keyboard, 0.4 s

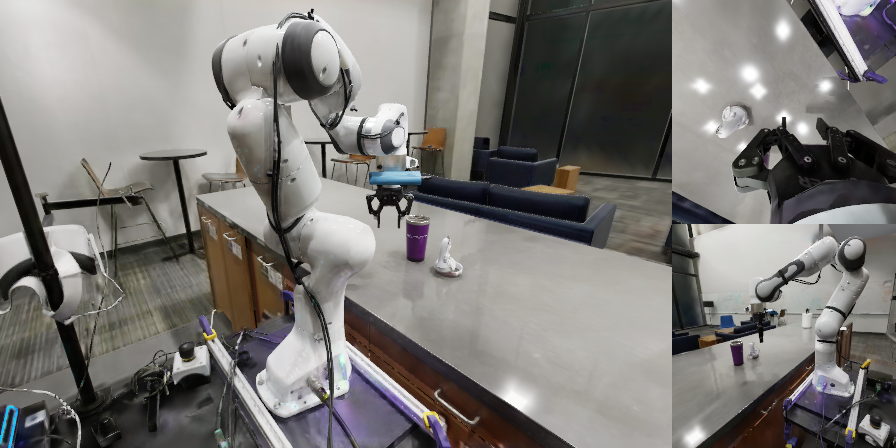R 155 342 938, 0 100 -2, -99 0 11, 57. Camera 618, -1 34 94, 100 2 0

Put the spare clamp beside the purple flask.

> a59 f5 s6 q4
